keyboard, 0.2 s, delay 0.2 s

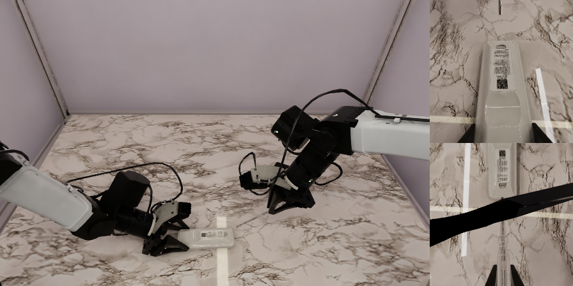R 136 512 385, -40 91 -6, -7 4 100, 13. L -66 611 368, 83 56 3, 6 -2 -100, 51. Camera 628, 1 64 76, 100 -1 0

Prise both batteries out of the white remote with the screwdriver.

R> x13 L> s1 x40
